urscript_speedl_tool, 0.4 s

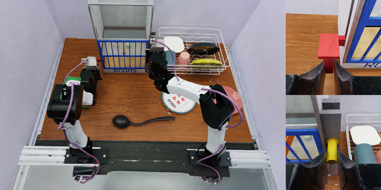R 81 696 656, -2 0 100, 100 1 2, 15. L -227 836 637, -3 9 100, 100 0 3, 12. Camera 934, 4 87 48, 100 -5 0

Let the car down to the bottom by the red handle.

speedl(in_tool([0.000, -0.003, -0.007, 0.00, 0.00, 0.00]), a=5) # right
rq_move(93) # right
speedl(in_tool([0.043, 0.000, -0.001, 0.00, 0.03, 0.00]), a=5) # left
rq_move(111) # left
